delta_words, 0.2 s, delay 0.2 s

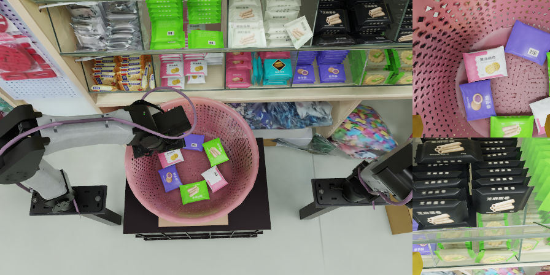R 565 661 463, 1 55 83, 100 -1 -1, 94. L -146 918 313, 0 98 20, 97 -5 23, 87. Camera 979, -2 94 34, 100 2 0

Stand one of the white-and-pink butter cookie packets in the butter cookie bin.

L right 29 down 85 near 17 tipaway 11 ccw 5 tipright 3 close 1
